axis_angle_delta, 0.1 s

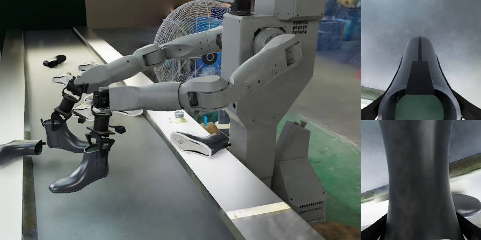R 890 -220 175, 48 -12 -87, 39 92 9, 66. L 756 134 178, 17 8 -98, -36 93 2, 64. Camera 961 1642 854, -32 -88 -34, -94 34 0

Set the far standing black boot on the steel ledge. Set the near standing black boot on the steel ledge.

right position: 0.5 0.4 1.2; rotation: 0.48 -0.81 0.35 1.2; gripper: 2.6
left position: 0.6 -0.1 1.2; rotation: -0.10 -0.98 0.17 1.2; gripper: 2.3
